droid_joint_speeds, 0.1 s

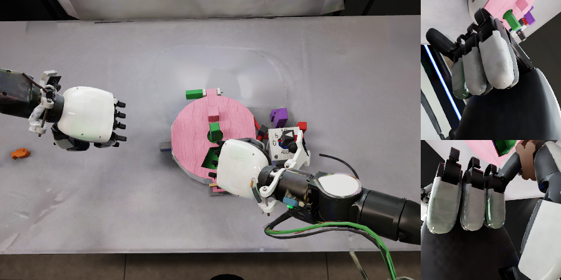R joints -25 -52 35 -70 -2 -36, 342 -56 117, 1 2 -100, -45 -89 -3, 12, tips 32 88 71, 37 53 75, 25 72 2, 41 69 -11, 56 66 -23. L joints 15 -51 84 -65 74 158, 385 256 153, -51 8 -86, 12 -98 -16, 9, tips 29 -90 71, 31 -60 76, 11 -76 7, 25 -76 -5, 41 -76 -18. Camera 149 -4 856, 33 4 -94, 1 -100 -3

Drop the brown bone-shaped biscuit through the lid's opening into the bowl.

[0.33, -0.72, 0.24, 0.05, -0.92, 0.21, 1.00, 0.000, 0.000, 0.000, 0.000, 0.000, 0.000, 0.000, 0.000, 0.000, 0.000, 0.000, 0.000, 0.000, 0.000, 0.000, 0.00, 0.00, 0.00, 0.00, 0.00, 0.00, 0.93, 0.000, 0.000, 0.000, 0.000, 0.000, 0.000, 0.000, 0.000, 0.000, 0.000, 0.000, 0.000, 0.000, 0.000, 0.000]
